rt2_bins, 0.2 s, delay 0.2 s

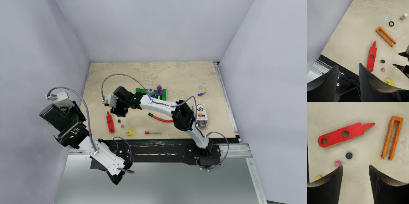R 226 235 128, 2 73 -68, 100 -1 1, 43. L 120 382 327, 71 41 -57, 48 -88 -2, 34. Camera -163 8 966, 48 0 -88, -1 -100 -1

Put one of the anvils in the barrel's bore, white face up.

0 126 129 120 128 128 128 127 126 131 130 129 128 131 154
